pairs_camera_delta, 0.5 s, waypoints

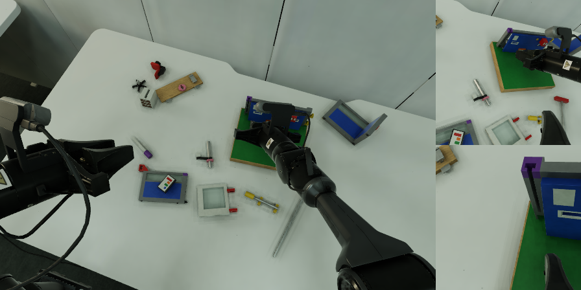R 107 -50 734, -19 -40 90, 97 5 22, 27. L -148 8 402, 61 -29 73, 79 19 -58, 37. Camera 733, 0 -40 -92

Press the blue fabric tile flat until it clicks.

R: position x=+56 y=+17 z=+20 rotation rx=-10.5 ry=+11.1 rz=+5.2 grip=-1 | L: position x=+0 y=+0 z=+0 rotation rx=-0.6 ry=+0.3 rz=+0.3 grip=+1
